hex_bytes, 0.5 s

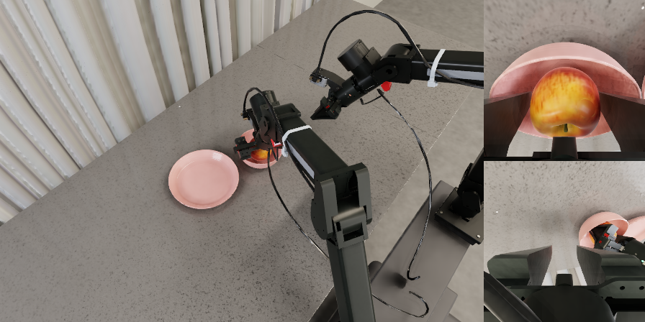R 203 669 650, -59 80 9, -48 -25 -84, 34. L 49 758 599, -13 91 40, -94 0 -33, 74. Camera 792, 0 81 59, 100 0 0

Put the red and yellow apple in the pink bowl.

8008008008008008009587808036F38017F67FC1B5
